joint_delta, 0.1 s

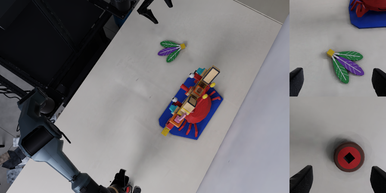R joints -11 131 -105 8 62 -33, 480 -399 76, 17 6 -98, 28 -96 -1, 71. L joints -6 37 -25 -4 32 6, 229 279 200, 76 -7 -64, -11 -99 -3, 91. Camera 453 -195 964, -12 18 -98, 84 55 0

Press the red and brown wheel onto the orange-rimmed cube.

R493521483497492501501 L503507496494492497501
